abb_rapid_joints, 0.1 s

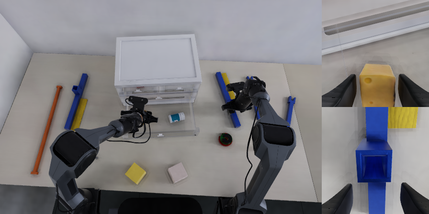R joints -12 124 -88 1 59 -20, 413 -335 45, 0 0 -100, 25 -97 0, 53. L joints -38 112 -55 57 15 -78, 376 97 44, 53 -9 -84, -16 -99 1, 46. Camera 10 -6 937, 41 2 -91, 5 -100 0
T_ROB_R: MoveAbsJ [-12.4,123.7,-88.2,1.1,59.3,-20.4], vmax, fine, tool0;
T_ROB_R: g_MoveTo 53.1;
T_ROB_L: MoveAbsJ [-38.3,111.9,-55.5,57.1,15.3,-77.8], vmax, fine, tool0;
T_ROB_L: g_MoveTo 46.2;

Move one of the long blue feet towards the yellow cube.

T_ROB_R: MoveAbsJ [-12.3,125.2,-85.7,1.2,54.4,-20.4], vmax, fine, tool0;
T_ROB_R: g_MoveTo 53.0;
T_ROB_L: MoveAbsJ [-39.1,106.7,-55.7,45.0,19.0,-65.7], vmax, fine, tool0;
T_ROB_L: g_MoveTo 47.6;
